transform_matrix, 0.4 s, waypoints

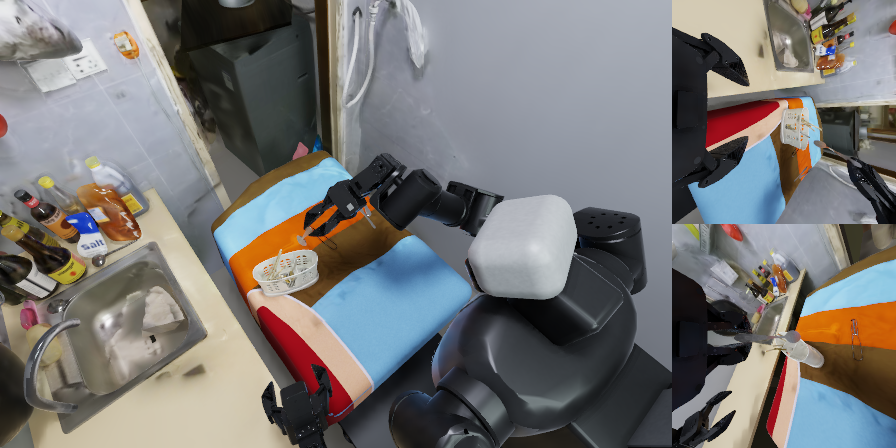R 488 114 311, 26 67 -70, -93 -3 -38, 16. L 263 338 179, 77 -21 -60, -27 -96 -1, 92. Camera 84 341 1032, 44 -34 -83, -61 -79 0
right matrix: 0.277 -0.926 0.258 0.488 -0.741 -0.034 0.671 0.114 -0.612 -0.377 -0.695 0.311; gripper: 0.016
left matrix: 0.574 -0.266 0.774 0.263 -0.169 -0.964 -0.206 0.338 0.801 -0.012 -0.599 0.179; gripper: 0.092

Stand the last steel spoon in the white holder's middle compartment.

right matrix: -0.013 -0.961 0.276 0.495 -0.601 0.228 0.766 0.155 -0.799 -0.156 -0.581 0.314; gripper: 0.000
